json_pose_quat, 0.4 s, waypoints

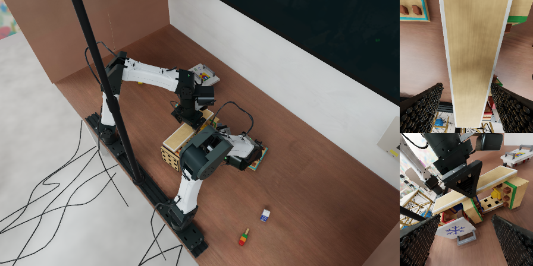R 261 -95 141, -8 94 -32, 91 -6 -41, 90. L 269 24 133, 1 0 -100, 18 -98 0, 84. Camera -168 -549 1070, 38 44 -81, 76 -65 0
{"right": {"position": [0.261, -0.095, 0.141], "rotation": [0.506, -0.669, -0.462, -0.289], "gripper": 0.090}, "left": {"position": [0.269, 0.024, 0.133], "rotation": [0.001, -0.996, -0.089, -0.007], "gripper": 0.084}}

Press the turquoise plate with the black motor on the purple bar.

{"right": {"rotation": [0.505, -0.669, -0.462, -0.290], "gripper": 0.091}, "left": {"position": [0.269, 0.024, 0.173], "rotation": [-0.005, -0.996, -0.084, -0.006]}}
